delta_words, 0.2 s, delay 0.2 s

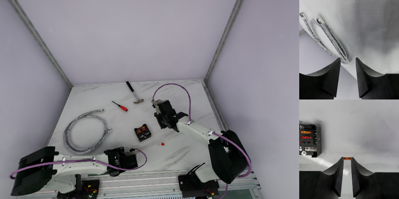R 63 754 410, -27 80 54, 87 -4 49, 17. L -238 783 235, -24 74 63, 14 66 -73, 35. Camera 842, -1 78 62, 100 1 0

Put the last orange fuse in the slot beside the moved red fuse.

R left 91 up 40 near 8 tipaway 27 cw 2 tipleft 19 close 17 L right 0 tipaway 0
